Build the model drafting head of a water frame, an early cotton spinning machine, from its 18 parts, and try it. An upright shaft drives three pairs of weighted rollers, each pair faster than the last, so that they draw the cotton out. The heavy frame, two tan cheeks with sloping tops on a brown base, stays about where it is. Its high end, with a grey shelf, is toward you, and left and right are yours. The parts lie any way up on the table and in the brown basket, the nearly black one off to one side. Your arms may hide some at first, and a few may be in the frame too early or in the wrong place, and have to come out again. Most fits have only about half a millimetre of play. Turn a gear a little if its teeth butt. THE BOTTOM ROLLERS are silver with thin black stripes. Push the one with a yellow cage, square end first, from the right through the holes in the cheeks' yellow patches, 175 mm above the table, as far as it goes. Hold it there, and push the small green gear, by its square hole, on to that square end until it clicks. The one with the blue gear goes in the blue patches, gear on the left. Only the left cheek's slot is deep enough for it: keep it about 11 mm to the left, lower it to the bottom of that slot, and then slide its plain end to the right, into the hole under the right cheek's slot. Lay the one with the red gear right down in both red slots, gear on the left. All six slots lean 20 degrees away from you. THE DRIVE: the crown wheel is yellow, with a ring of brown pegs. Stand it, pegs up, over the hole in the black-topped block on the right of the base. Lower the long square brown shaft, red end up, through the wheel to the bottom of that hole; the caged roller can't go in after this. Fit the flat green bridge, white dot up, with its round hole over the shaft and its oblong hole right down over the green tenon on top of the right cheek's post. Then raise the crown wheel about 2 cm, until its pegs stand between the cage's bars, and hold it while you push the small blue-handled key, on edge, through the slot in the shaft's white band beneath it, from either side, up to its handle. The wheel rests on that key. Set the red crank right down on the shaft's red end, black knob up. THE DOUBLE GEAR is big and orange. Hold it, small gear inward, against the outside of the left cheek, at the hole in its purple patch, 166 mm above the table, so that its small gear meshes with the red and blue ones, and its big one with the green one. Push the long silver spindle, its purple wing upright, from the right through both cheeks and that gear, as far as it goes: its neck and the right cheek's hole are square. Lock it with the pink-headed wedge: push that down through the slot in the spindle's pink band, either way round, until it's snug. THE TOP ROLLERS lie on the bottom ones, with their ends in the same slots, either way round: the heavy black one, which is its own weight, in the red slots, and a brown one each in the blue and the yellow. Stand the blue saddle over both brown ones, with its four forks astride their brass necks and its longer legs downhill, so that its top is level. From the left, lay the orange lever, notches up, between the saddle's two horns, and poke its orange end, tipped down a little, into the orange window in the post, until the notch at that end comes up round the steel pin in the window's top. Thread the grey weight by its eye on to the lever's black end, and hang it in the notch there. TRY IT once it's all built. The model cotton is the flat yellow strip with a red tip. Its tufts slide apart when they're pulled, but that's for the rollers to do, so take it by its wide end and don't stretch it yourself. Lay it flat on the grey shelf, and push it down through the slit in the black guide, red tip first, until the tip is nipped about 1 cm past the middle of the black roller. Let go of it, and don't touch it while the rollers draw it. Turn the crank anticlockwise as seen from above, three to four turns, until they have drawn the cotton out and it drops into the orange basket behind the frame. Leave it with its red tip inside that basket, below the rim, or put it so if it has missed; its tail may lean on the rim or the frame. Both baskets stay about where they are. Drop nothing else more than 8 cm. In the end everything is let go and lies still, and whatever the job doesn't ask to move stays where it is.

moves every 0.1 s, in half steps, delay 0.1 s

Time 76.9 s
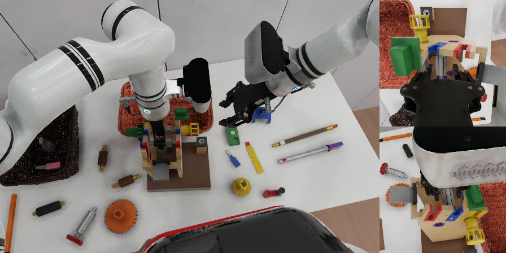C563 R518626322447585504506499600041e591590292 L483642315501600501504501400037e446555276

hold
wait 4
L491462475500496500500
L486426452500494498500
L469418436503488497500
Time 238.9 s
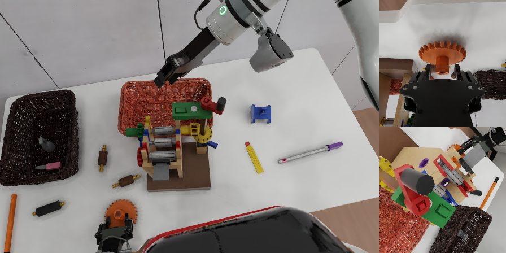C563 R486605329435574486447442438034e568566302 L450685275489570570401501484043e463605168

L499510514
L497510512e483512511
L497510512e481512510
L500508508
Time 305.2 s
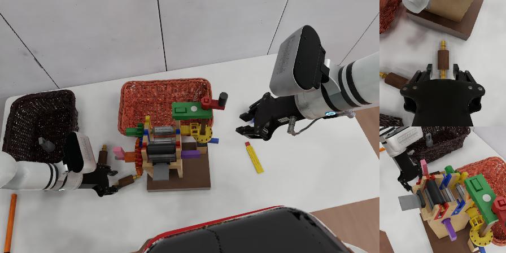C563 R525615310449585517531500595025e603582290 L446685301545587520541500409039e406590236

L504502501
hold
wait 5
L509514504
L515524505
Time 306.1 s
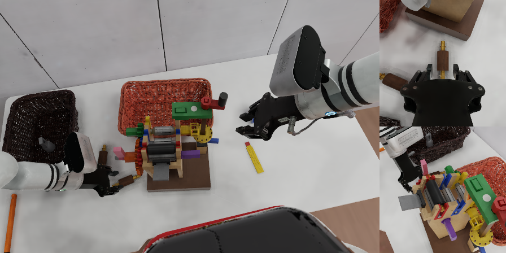C563 R525615310449585517531500595025e603582290 L447686301545587520541500409039e407592237

L517528506
L513524505
L511520505
L508516502
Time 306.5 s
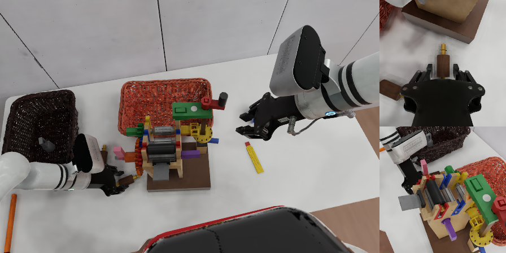C563 R525615310449585517531500595025e603582290 L450691302545587520541500409039e410594238

L506514501
L506514501
L508516502
L506514501
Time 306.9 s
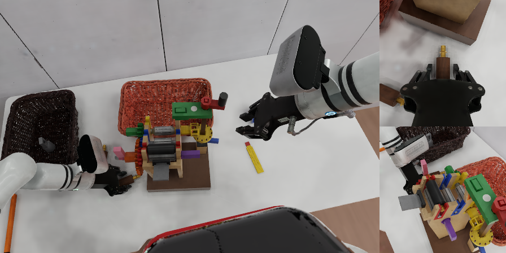C563 R525615310449585517531500595025e603582290 L451693303545587520541500409039e411596239

L504508501502500500462
L500502500502500500462
L499502496500500502474
L497502497500500502476
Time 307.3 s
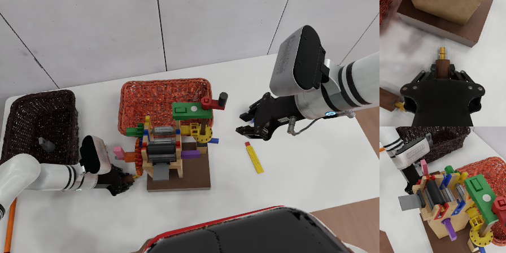C563 R525615310449585517531500595025e603582290 L452694303545587521541501409025e412597239

L497502497500500500476
L497502497500500500476
L497502497
hold
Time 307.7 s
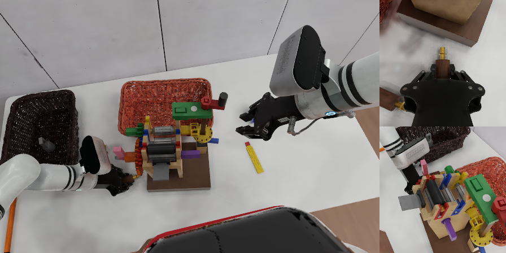C563 R525615310449585517531500595025e603582290 L452694303545587521541501409025e411595239

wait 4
L496474499
L496446501
L485414523505502497490
L469402536507504495490
L460392553510504494490
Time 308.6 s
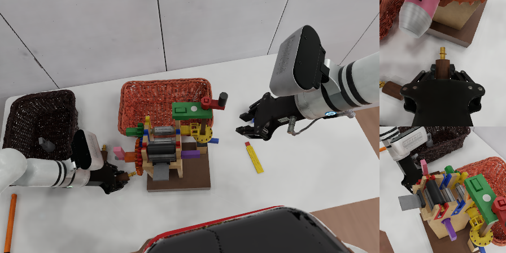C563 R525615310449585517531500595025e603582290 L448681305546586521540501408025e407590239

L461392555510506492490
L465390558512506492490
L471388559512508492490
L476386560514508493490
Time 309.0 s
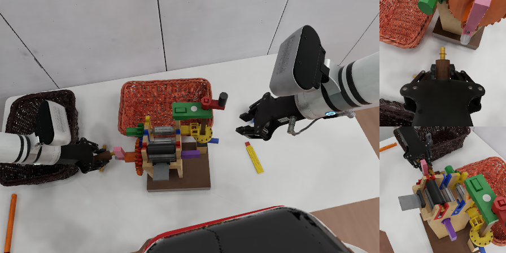C563 R525615310449585517531500595025e603582290 L439661314551583524535505407025e406580244

L482382562514508493490
L496380556515510495490
L508378557515512495490
L535384557517516498490
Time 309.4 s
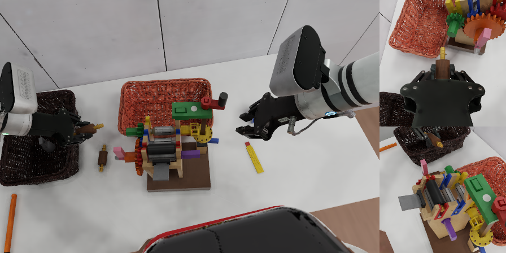C563 R525615310449585517531500595025e603582290 L436639324555579527529512405025e408571252

L559392558518518500490
L576432545516518503490
L579470534511514505490
L580492526511514506490
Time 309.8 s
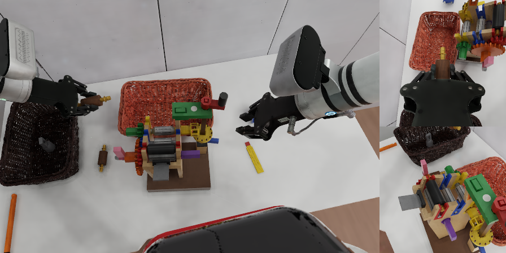C563 R525615310449585517531500595025e603582290 L447626332555578528520521404026e412565257

L556494516507510504490
L556502506505508503490
L565514502503508505490
L582518498503510505490
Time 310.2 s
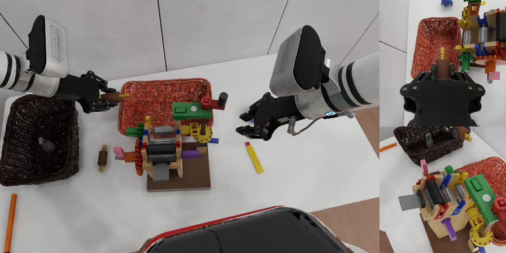C563 R525615310449585517531500595025e603582290 L458628334554580528514524404026e413566258

L560510499503508503490e509518506
L560510497504508501490e511520506
L561522495502506502490
L567524492502508502490
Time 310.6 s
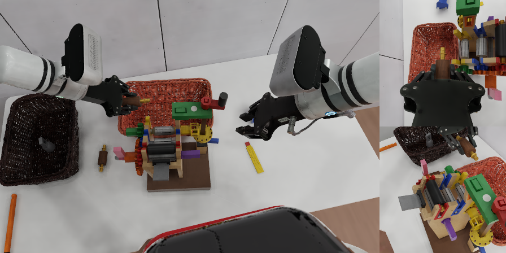C563 R525615310449585517531500595025e603582290 L469633333552581526509525404026e414569259

L546510498503506503490
L540506496
L537510498502504500490
L538512494
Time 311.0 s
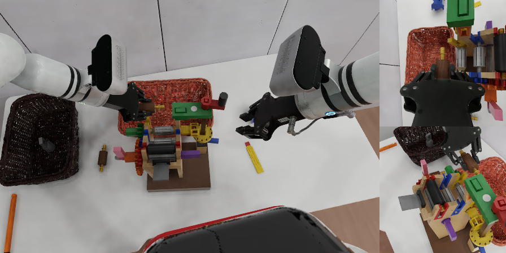C563 R525615310449585517531500595025e603582290 L476636332550582526507526404026e416570261

L531506497500504500490
L529502498
L527502500
L525502499502502500490
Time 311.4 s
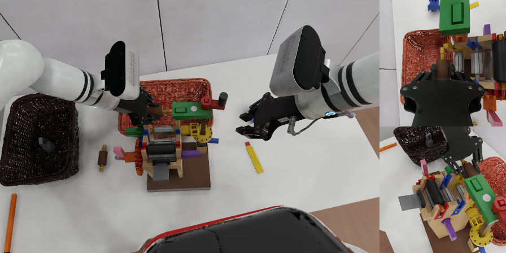C563 R525615310449585517531500595025e603582290 L479639331550583525505526404026e417571261

L525500499
L525500499
L521500498
L516496500
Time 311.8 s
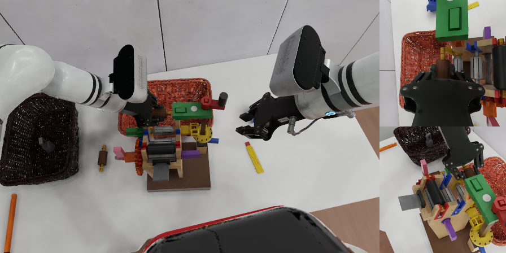C563 R525615310449585517531500595025e603582290 L481640331549584525505526404026e418572262

L512494501
L510494500
L510494500
L510494500
L508496500
L506496501
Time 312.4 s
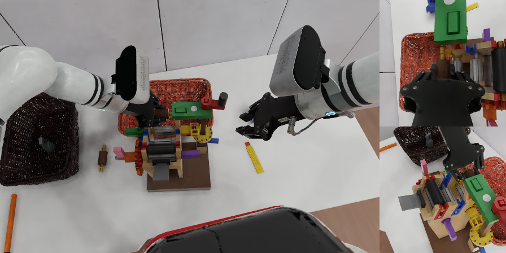C563 R525615310449585517531500595025e603582290 L482640330549583525505526404026e418572262

L504498501
hold
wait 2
L502502498501500506506
L503504495499496512500
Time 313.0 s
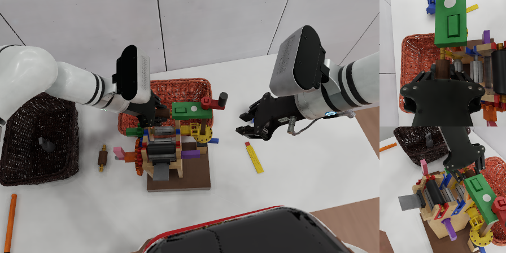C563 R525615310449585517531500595025e603582290 L483640330549584525505526404026e418572262

L501510494500498508500
L498512498
L495512497
L497514493
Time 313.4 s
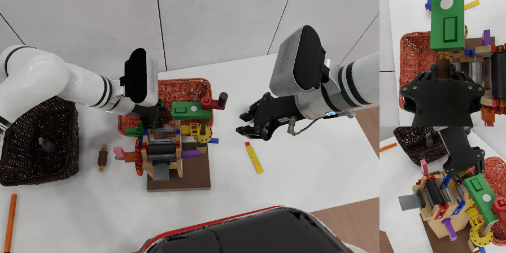C563 R525615310449585517531500595025e603582290 L484641330546585526505527404026e419571263

L497516495
L495516495
L497514495
L497516493
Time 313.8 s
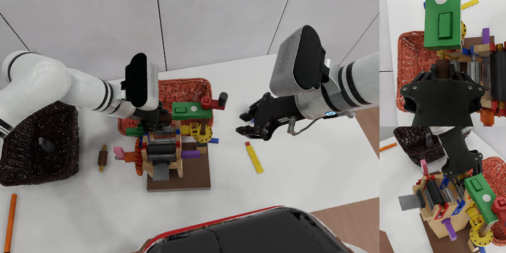C563 R525615310449585517531500595025e603582290 L484643329546585526505527404026e418572262

L497512495
L495510495
L495508495
L495508495
